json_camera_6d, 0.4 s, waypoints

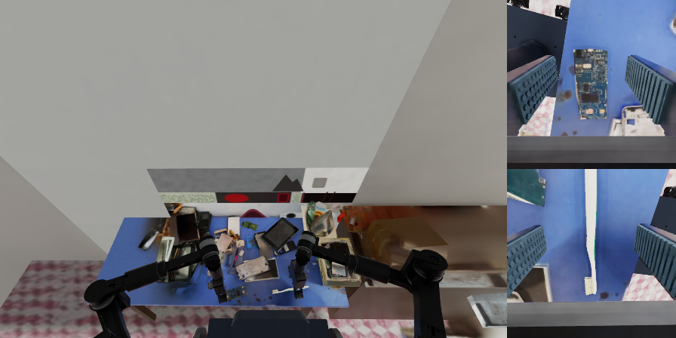R 194 567 1144, 2 69 72, 15 71 -69, 77. L -145 575 1112, 2 69 72, -23 -70 67, 61. Camera 1278, -2 -69 -72
{"right": {"position": [0.194, 0.567, 1.144], "rotation": [0.989, -0.119, 0.090, 0.148, 0.713, -0.685], "gripper": 0.077}, "left": {"position": [-0.145, 0.575, 1.112], "rotation": [-0.972, 0.180, -0.151, -0.234, -0.701, 0.673], "gripper": 0.061}}

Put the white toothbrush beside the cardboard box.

{"right": {"position": [0.198, 0.583, 1.159], "rotation": [0.990, -0.114, 0.086, 0.141, 0.714, -0.686], "gripper": 0.042}, "left": {"position": [-0.145, 0.575, 1.112], "rotation": [-0.972, 0.180, -0.152, -0.236, -0.702, 0.672], "gripper": 0.063}}
